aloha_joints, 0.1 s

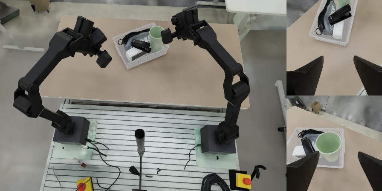R joints 31 117 113 -35 -4 1, 487 -106 234, 63 45 -64, 54 -84 -6, 69. L joints -28 87 90 -59 5 19, 332 216 249, 46 -34 -82, -72 -69 -11, 54. Camera -164 1 965, 37 2 -93, 6 -100 1
[-0.484, 1.517, 1.572, -1.021, 0.089, 0.327, 0.63, 0.537, 2.038, 1.966, -0.618, -0.064, 0.026, 0.81]

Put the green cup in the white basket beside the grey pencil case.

done
